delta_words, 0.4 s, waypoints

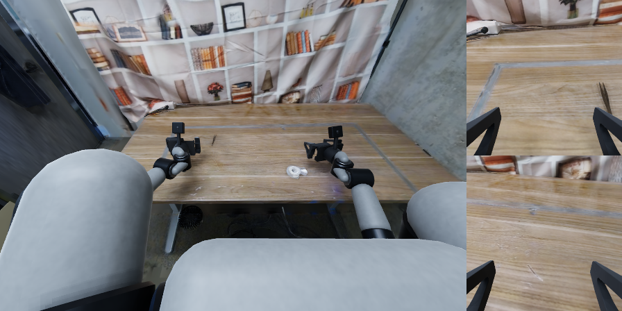R 356 475 539, -18 26 95, 98 -1 19, 90. L -208 478 571, 1 26 96, 100 1 -1, 89. Base. Camera 560, 0 71 70, 100 0 0

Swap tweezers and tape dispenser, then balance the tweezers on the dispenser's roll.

R right 0 tipaway 1 close 1 L up 1 tipaway 0 B521500500
